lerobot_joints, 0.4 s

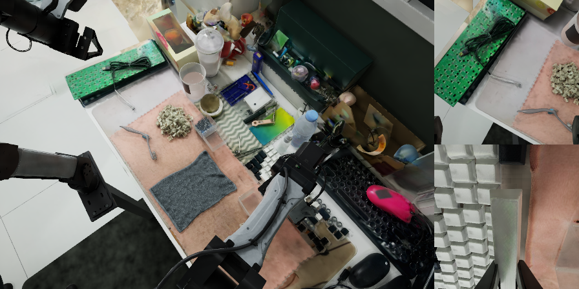R joints 16 131 108 -60 -2 103, 451 -94 45, 11 7 -99, -99 -5 -11, 15. L joints 46 76 98 -85 5 12, 200 417 308, 38 26 -89, 55 -84 -1, 98. Camera 225 -132 785, 20 31 -93, 84 -55 0
{"right_j1.pos": 15.9, "right_j2.pos": 130.8, "right_j3.pos": 107.8, "right_j4.pos": -60.1, "right_j5.pos": -2.1, "right_j6.pos": 102.8, "right_grip.pos": 15, "left_j1.pos": 46.2, "left_j2.pos": 76.4, "left_j3.pos": 97.7, "left_j4.pos": -84.6, "left_j5.pos": 5.3, "left_j6.pos": 11.9, "left_grip.pos": 100}

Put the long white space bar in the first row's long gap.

{"right_j1.pos": 15.7, "right_j2.pos": 131.4, "right_j3.pos": 107.9, "right_j4.pos": -60.1, "right_j5.pos": -2.4, "right_j6.pos": 102.9, "right_grip.pos": 12, "left_j1.pos": 46.2, "left_j2.pos": 76.4, "left_j3.pos": 97.7, "left_j4.pos": -84.6, "left_j5.pos": 5.3, "left_j6.pos": 11.9, "left_grip.pos": 100}
